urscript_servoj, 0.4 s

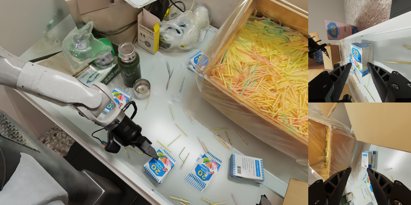R joints -122 18 34 -109 173 -14 58, 249 -425 152, 84 17 -52, -46 -27 -84, 43. L joints 65 -54 -9 -96 69 -22 -9, 208 -121 56, -3 -83 -55, 4 55 -83, 43. Camera 102 -204 776, 32 23 -92, 58 -82 0
servoj([-2.1363, 0.3081, 0.5959, -1.9010, 3.0195, -0.2405, 1.0149]) # right
rq_move(123) # right
servoj([1.1374, -0.9391, -0.1591, -1.6839, 1.2063, -0.3812, -0.1495]) # left
rq_move(121) # left

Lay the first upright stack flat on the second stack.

rq_move(119) # right
servoj([1.1235, -0.7854, -0.1957, -1.8561, 1.1442, -0.4059, -0.1794]) # left
rq_move(120) # left
